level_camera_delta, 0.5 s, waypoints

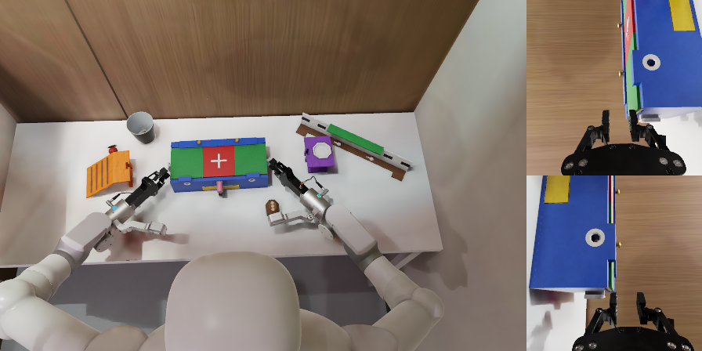R 47 1131 573, -69 0 72, 0 -100 0, 24. L -289 1128 539, 67 0 75, 1 100 0, 23. Camera 1228, 1 90 43, 100 -1 0

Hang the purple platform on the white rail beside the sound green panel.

R579513480500570500499 L532432421501556501501
